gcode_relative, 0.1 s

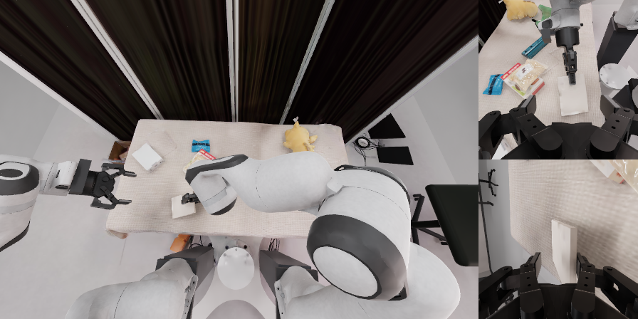R 299 227 83, -17 72 -67, 15 -65 -74, 45. L 303 382 270, 8 -70 -71, -99 -11 0, 85. Camera 183 1 873, 39 2 -92, 6 -100 0

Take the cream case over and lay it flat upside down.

T1 G91 G1 X1.6 Y-4.6 Z-8.0 A0.0 B0.0 C0.0 S49.3
